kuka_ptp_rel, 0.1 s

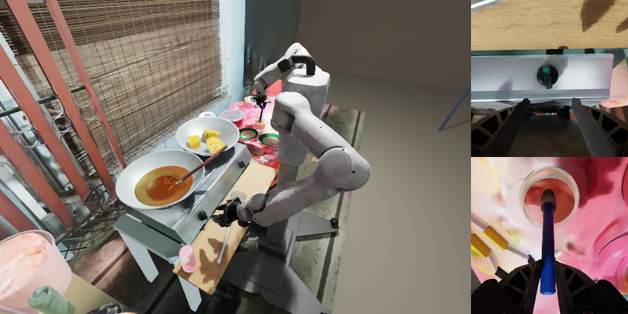R joints 29 -25 -77 -76 7 8 46, 343 -609 339, 0 -38 -93, 100 -1 0, 15. L joints -5 48 61 -114 131 13 6, 201 420 329, 82 -4 -58, 6 100 1, 56. Camera -119 907 1103, 33 -71 -62, -91 -42 0

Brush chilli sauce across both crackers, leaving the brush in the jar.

R: PTP_REL {A1 -0.38, A2 -0.05, A3 0.14, A4 0.04, A5 0.08, A6 0.05, A7 -0.12}
R: GRIP(0.0)
L: GRIP(55.6)
